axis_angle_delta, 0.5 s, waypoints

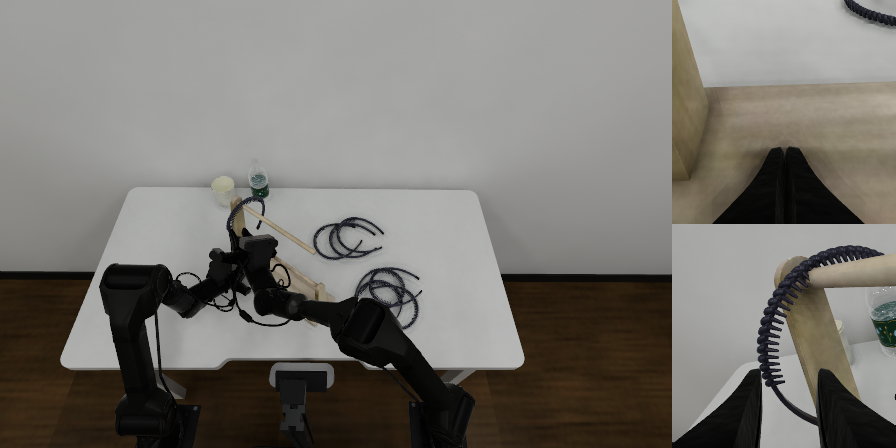R 413 178 191, 87 48 -8, 39 -78 -49, 28. L 412 183 21, 71 -55 -44, -61 -79 0, 0. Camera -104 -50 982, 57 -2 -82, -1 -100 2

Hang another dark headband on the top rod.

right position: -13.0 -10.3 1.8; rotation: -0.69 0.36 0.63 20.5; gripper: 2.8
left position: -0.6 0.5 -1.0; rotation: 0.40 0.90 0.18 2.7
